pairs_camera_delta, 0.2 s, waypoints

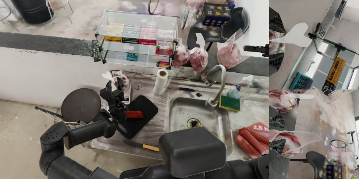R 590 -220 836, -23 -34 91, 97 -3 24, 28. L -128 -60 985, -16 -73 67, 89 -40 -23, 47. Camera 977, 0 -50 -86

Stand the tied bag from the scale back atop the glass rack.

R: position x=+0 y=+0 z=+0 | L: position x=-4 y=-18 z=+11 rotation rx=+0.0 ry=-0.4 rz=+0.2 grip=-11
